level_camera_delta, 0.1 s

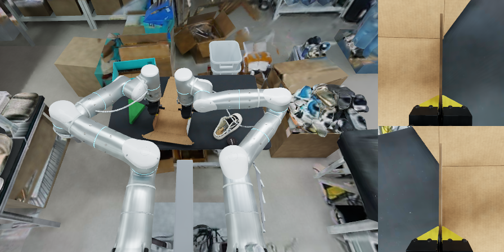R -27 1172 806, 5 100 -1, -98 5 18, 2. L -266 1179 846, -7 100 1, -98 -7 18, 2. Camera 1266, -2 85 53, 100 2 0

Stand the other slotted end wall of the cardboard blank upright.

R503501504500499500498 L501499503500499500498
